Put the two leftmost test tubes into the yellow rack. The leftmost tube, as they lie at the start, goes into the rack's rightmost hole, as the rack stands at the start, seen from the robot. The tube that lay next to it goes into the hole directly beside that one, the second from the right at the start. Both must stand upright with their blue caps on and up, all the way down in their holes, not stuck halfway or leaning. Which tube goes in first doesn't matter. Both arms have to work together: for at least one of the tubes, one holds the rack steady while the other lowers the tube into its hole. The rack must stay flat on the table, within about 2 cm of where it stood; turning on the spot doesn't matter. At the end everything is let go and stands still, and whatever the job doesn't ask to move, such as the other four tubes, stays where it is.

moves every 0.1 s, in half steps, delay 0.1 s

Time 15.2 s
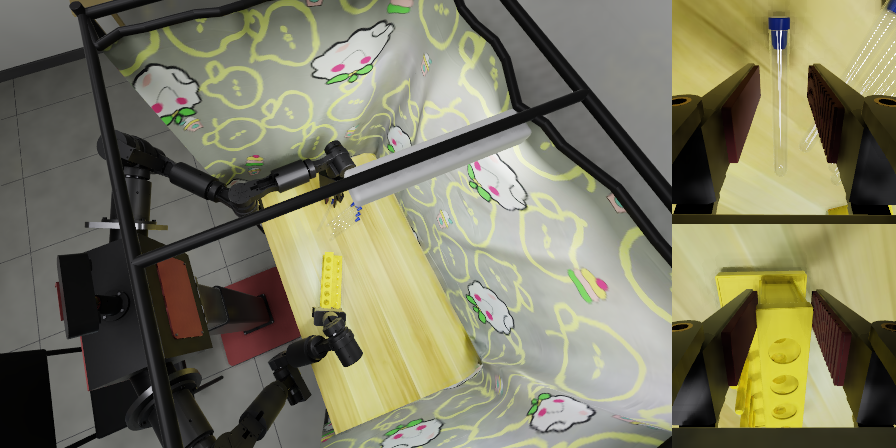C573 R491791257492599514401491505035e458761213 L496798367496599490590500457031e434700332

hold
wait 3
L501506502
L499512503
L500520504
L502528504
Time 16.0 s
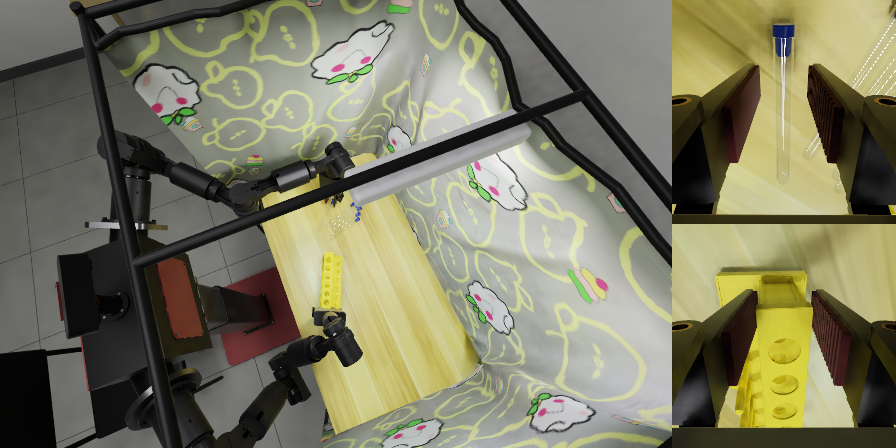C573 R491791257492599514401491505035e458761213 L496800368496600491590500457031e434702333

L501530502
L498530501
L497524499
L498518501
L500510500
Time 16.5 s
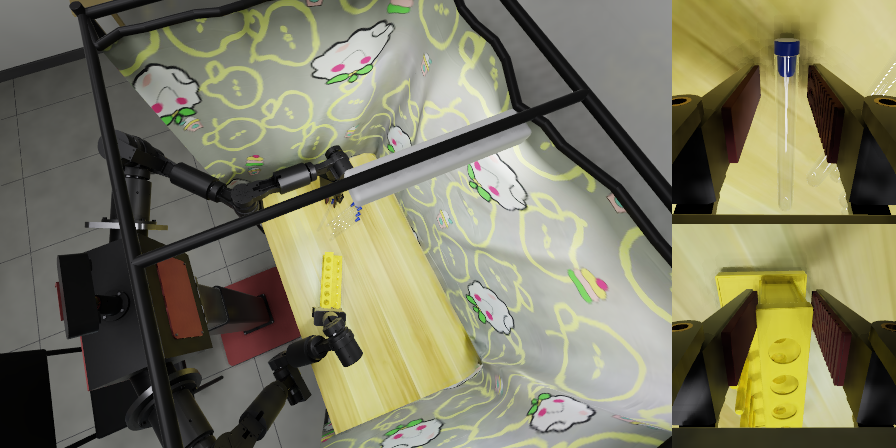C573 R491791257492599514401491505035e458761213 L496806369496600492590500457031e434704334

L500506500
hold
hold
hold
hold
L499502498500502500478
